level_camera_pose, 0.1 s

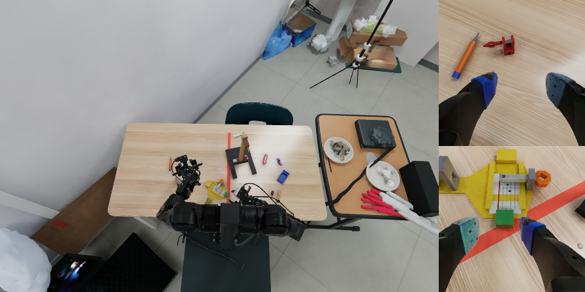R 55 1276 358, -74 50 45, 52 0 85, 38. L -197 1240 536, -27 62 74, 93 -3 37, 48. Camera 1328, 0 89 46, 100 0 0
R514819339426550545552500585038 L451810384473562574593497537048

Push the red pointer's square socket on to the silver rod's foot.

R514819339426550545552500585039 L448811388468564570590498544048
